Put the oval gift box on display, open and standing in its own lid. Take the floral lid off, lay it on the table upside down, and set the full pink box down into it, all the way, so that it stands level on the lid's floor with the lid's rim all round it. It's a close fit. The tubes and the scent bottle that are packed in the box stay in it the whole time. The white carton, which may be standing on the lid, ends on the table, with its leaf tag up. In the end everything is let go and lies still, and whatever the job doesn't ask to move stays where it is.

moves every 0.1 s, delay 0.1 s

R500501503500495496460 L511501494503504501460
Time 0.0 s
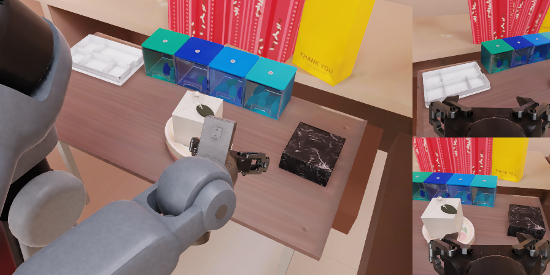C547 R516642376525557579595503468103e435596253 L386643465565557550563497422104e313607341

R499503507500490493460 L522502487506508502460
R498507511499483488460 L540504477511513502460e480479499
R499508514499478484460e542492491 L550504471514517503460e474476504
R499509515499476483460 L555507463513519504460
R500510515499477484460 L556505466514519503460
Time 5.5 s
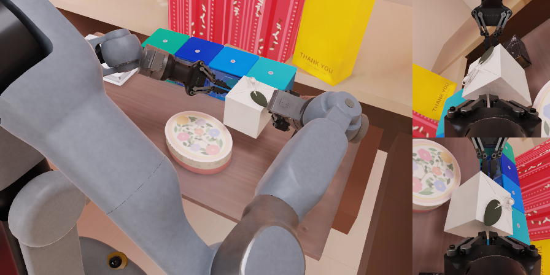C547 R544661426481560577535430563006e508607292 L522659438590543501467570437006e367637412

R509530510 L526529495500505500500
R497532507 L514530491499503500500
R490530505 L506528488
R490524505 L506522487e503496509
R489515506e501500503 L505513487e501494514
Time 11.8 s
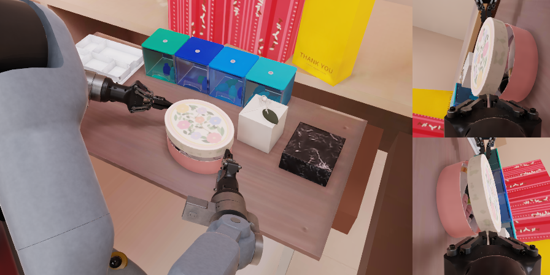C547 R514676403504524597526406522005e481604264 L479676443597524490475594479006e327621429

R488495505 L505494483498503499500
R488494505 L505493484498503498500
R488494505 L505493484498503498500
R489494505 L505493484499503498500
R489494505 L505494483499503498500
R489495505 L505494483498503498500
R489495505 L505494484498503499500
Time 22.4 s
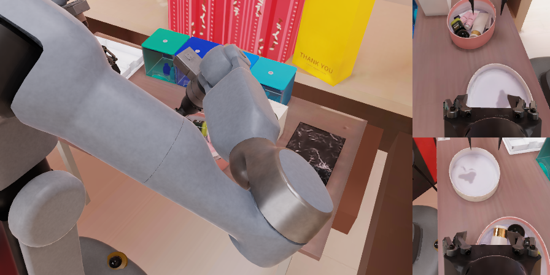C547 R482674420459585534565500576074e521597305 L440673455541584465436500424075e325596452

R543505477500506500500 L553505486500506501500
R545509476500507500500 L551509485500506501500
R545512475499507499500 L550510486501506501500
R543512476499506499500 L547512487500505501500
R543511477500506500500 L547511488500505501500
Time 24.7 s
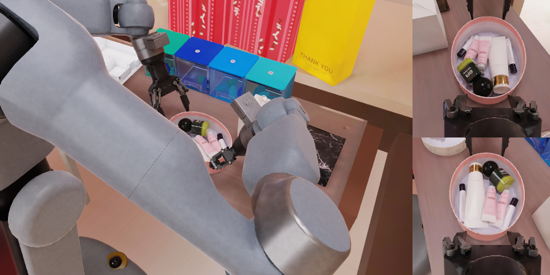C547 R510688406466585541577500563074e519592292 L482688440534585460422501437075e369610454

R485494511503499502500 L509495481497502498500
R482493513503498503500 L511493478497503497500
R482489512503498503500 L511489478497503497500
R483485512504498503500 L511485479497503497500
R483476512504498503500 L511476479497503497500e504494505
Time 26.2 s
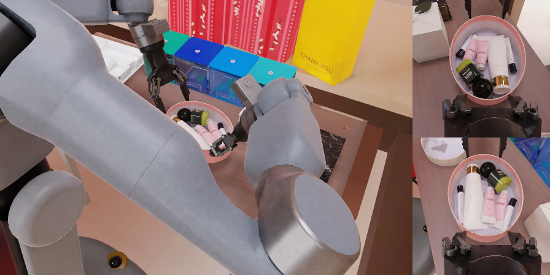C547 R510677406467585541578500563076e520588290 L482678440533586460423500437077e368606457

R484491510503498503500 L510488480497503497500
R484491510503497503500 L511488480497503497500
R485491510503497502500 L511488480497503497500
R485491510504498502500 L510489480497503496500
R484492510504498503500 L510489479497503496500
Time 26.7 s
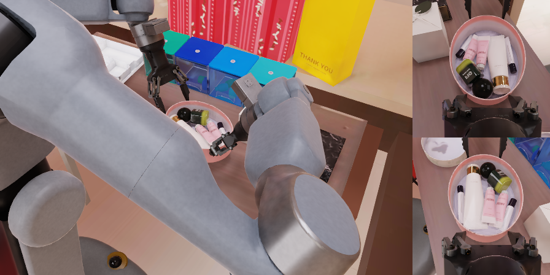C547 R510677407467585541578500563076e520588290 L482678440533586460423500437077e368606457

R483491509503497503500 L510489479497504497500
R484490510503498503500 L511488480497504497500
R485491510503498503500 L511488480497503497500
R484492510503498503500 L510489480497503497500
R484491510503498503500 L510489479497503496500
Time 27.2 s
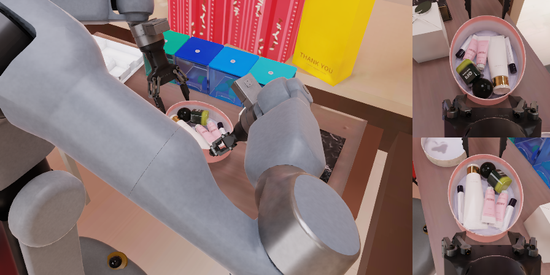C547 R510677406467585541578500563076e520589290 L482678440533586460423500437077e367606457

R476490514504496503500 L501488482497502496500
R467489518504495502500 L492487485496501496500
R454487524504493502500 L478486489496500496500
R445485528504492502500 L469485493497498495500
R441484530503491502500 L464485494497497495500
R441484528503491501500 L465485493497498495500
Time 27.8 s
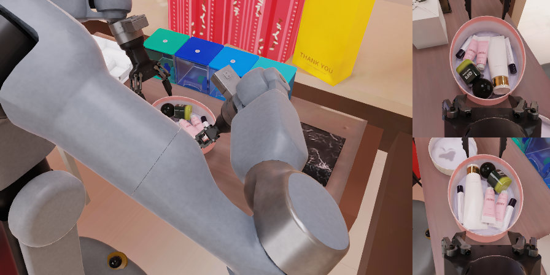C547 R498676413465585539574499567077e519593295 L467677444537585462427501432077e352605457

R442484528503491501500 L466485494497498494500
R442485527503491501500 L467485494496498494500
R442486526502491501500 L468487494496498494500
R443487524501491501500 L470488494496498493500
R444487523501491501500 L472490494496498493500
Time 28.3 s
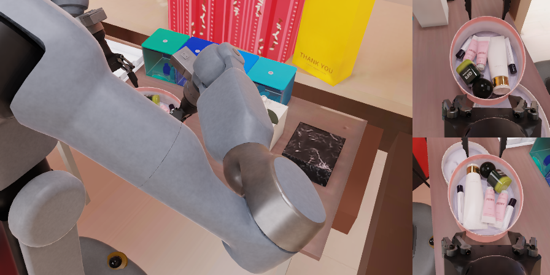C547 R476674425465587534565497576077e520601310 L442676453544583465435503424077e325598451

R445488522501491501500 L474490494496498493500
R448490520502490502500 L477490494495498493500e470490484
R462491512500495501500e544430555 L494489489496501494500e485498489
R463493511498496499500e544415568 L495489489496500493500
R464493510497495497500e529425573 L494486489496500491500
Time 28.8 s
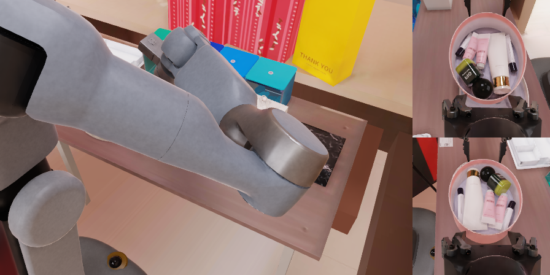C547 R460672433462587531559497580077e524596328 L425678458548582467441502419078e311591446

R459493514498492497500e509447571 L488487491495499492500
R465492513500493499500 L495487492496499492500
R469492510500494501500 L501488491496500493500
R476493505500496502500e497491520 L510487487497502493500
R482493503501497502500 L516486487498503494500
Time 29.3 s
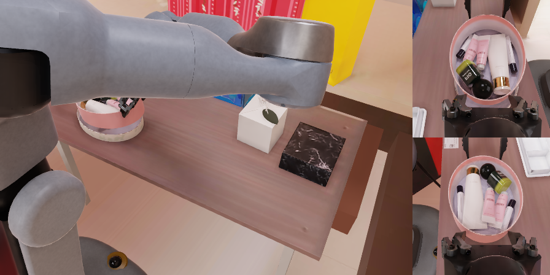C547 R450672438466591525554498584077e530576351 L413679461552579468446502416078e303584442

R484493501501498503500 L519486485498503494500
R484493501502498503500 L519486485498503494500
R484493501502497503500 L519486485498503494500
R484493501501497503500 L519486485498503494500
R484492501501497503500 L519486485498503494500
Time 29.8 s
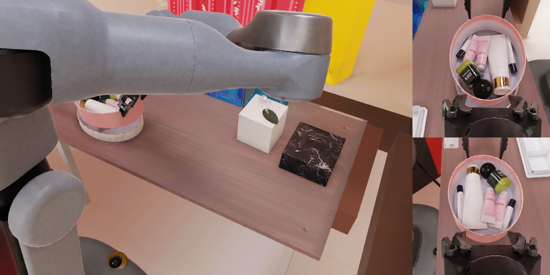C547 R450672438466591525554497584077e530574353 L413679461552579468446502416078e303584442

R484492501502498503500 L519487485497503494500
R484493501502498503500 L519487485497503494500
R484493501501497503500 L519486485498503494500
R484492501501497503500 L519486486498502494500
R484492502502498503500 L519486485498502494500
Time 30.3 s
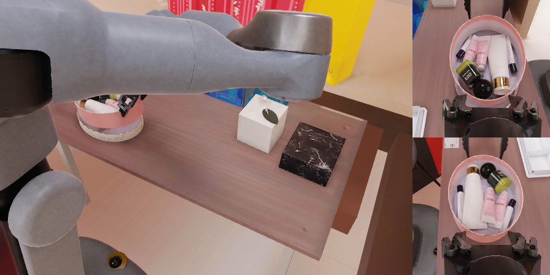C547 R450672438466591525554498584077e530574353 L413679461553579468446502416078e303584442

R484493501502498503500 L518486485498503494500
R484493501501497503500 L519486485498503494500
R484492501501497503500 L519486485498503494500
R484492501502498503500 L519486486498503494500
R484493501502498503500 L519486486498503494500
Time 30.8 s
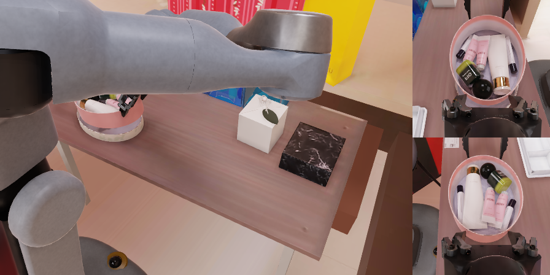C547 R450672438466591525554497584077e530574353 L413679461553579468446502416078e303584442

R484493501501498503500 L519486485498503494500
R484492501501497503500 L519487486498503494500
R484492501501497503500 L519487486498503494500
R484493502502498503500 L519486486498503495500
R484493502502498503500 L519487486498503495500
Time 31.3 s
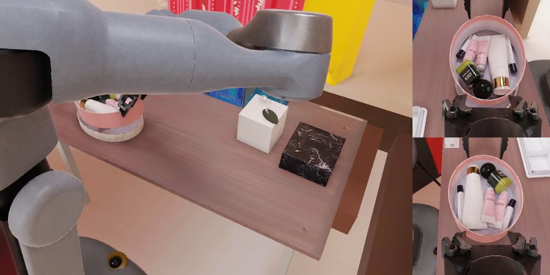C547 R450672438466591525554497584077e530574353 L413678461553579468446502416078e303584442

R483493501501498503500 L519487485498502494500
R483492501501497503500 L519488485498502494500
R484492501501497503500 L518487485497503494500
R484492501502498503500 L519486486497503494500
R484493502502498503500 L519486486498503494500
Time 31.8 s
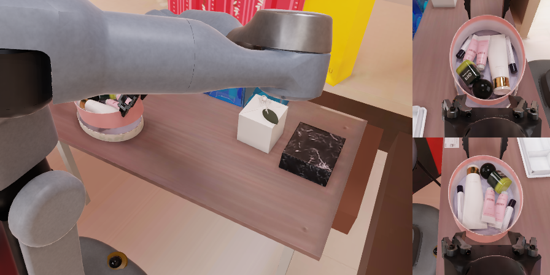C547 R450672438466591525554497584077e530574353 L413679461553579468446502416078e303584442

R484493501501498503500 L519487486498503494500
R484492501501498503500 L519487486498503494500
R484492501501497503500 L519487485498503494500
R483495503502497503500 L519489486499503494500
R482498504503498503500 L518491487499503494500
R478502506504498504500 L515494488500503494500
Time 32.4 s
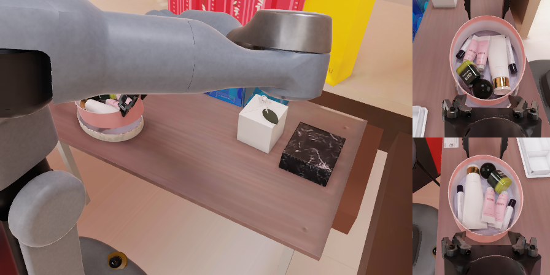C547 R450673438466591525554497584077e530574354 L413679461553579468446503416078e303584442

R476503507505497504500e497493515 L514497489500503494500
R474502508505497505500e497489518 L512496489500503496500
R475498508504497506500 L512493489500502497500
R477498506504497507500 L514492487500502498500
R480500504505497508500 L518492484500503499500
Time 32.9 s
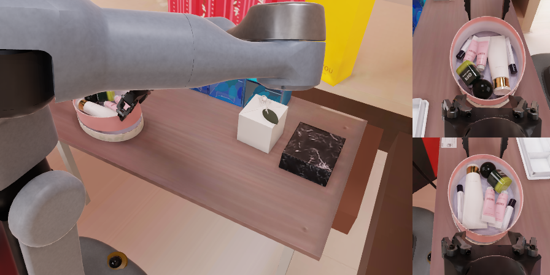C547 R447678440464588529554495584077e529573356 L410682463550582472446505416078e302584442

R483502502505498508500e500498502 L521492482500503498500
R485502501504498507500e500496503 L523492481500504497500
R485501502503498506500 L524494482500503497500
R484502504504498506500 L523495483499503497500
R483504502504498507500 L522497481499503497500
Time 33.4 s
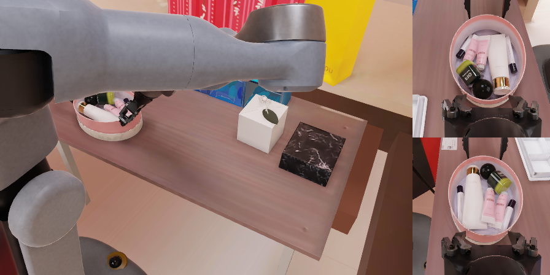C547 R447684440458585533554494584077e529574355 L410685463545586475445504416078e303585442

R483504503504498507500 L523498481499503497500
R483500502503498506500 L522496482498503496500
R484495502502498504500 L521493482498503495500
R483492503502498504500 L520493482498503495500
R482492503502498504500 L520493482497503495500
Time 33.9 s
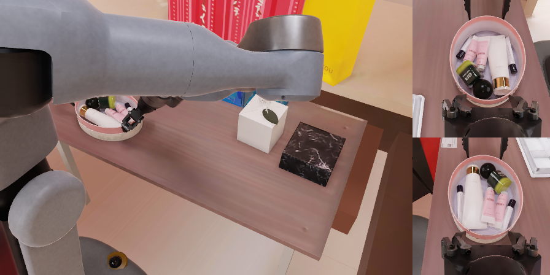C547 R448688440456583534555495584077e529577354 L410687463543587476445504416078e304586443

R483492503502498503500 L520492482497503495500
R483492503502498503500 L520492482497503495500
R482491502501498503500 L520492482497503495500
R482491502501498503500 L520492482498503495500
R483491503502498503500 L520492482498503495500
R483491503502498504500 L520492482497503495500
R482491502502498504500 L520492482497503495500
R482491503502498504500 L520492482497503495500
R485492502502498503500 L517493485498503496500
R488493502501498502500 L513494487498502496500
R493496501501499501500 L508496492499502498500
R498498499500500501500 L502497496500501499500
R503494495 L497494499
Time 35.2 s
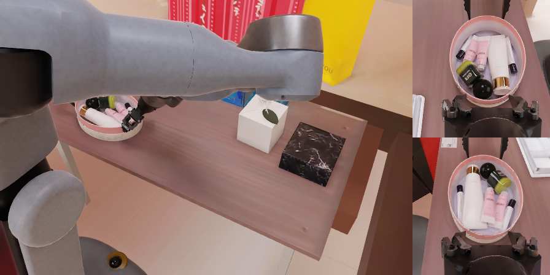C547 R448688440456583534555495584077e529576354 L410687463543587476445504417078e304585443

R507490492 L492490501
R508481491 L490480501
R505473490 L491472499
R502464490 L492464498
R501459490 L491460497
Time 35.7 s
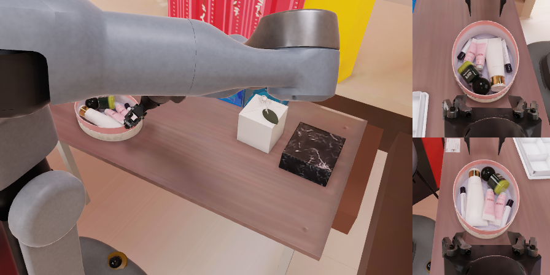C547 R451679436455583534555496584076e532571348 L406679463544587476445504417077e300578442

R500463491 L492464497
R500470492 L495471497
R499484495 L498484496
R499494499 L501494498
L502499498e500504499
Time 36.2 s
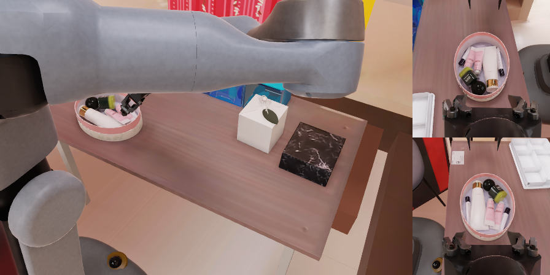C547 R451666433455582534555495584076e535564342 L402666463544587476444505417077e296568441

L501499498
L501499498
hold
hold
hold
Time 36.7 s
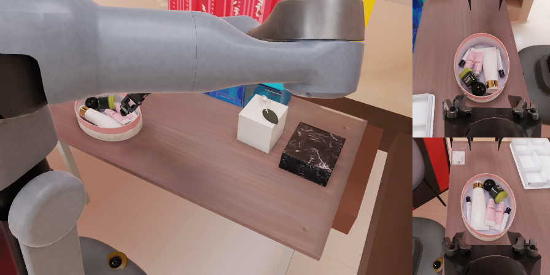C547 R451666432455582534554495584076e535564342 L403665463544586476444505417077e296569440

hold
hold
hold
hold
hold
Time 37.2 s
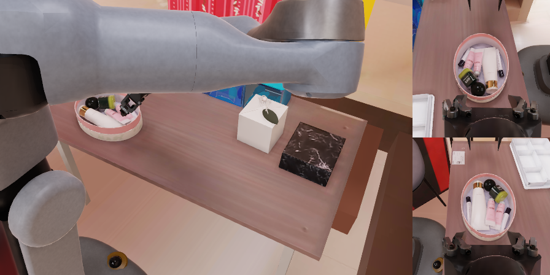C547 R451666432455582534555495584076e535564342 L403665463544586475444505417077e296569440

hold
hold
hold
hold
hold
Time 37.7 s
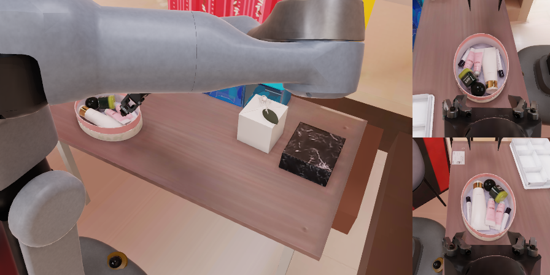C547 R451666432455582534555495584076e535564342 L403665463544586475444505417077e296569440

hold
hold
hold
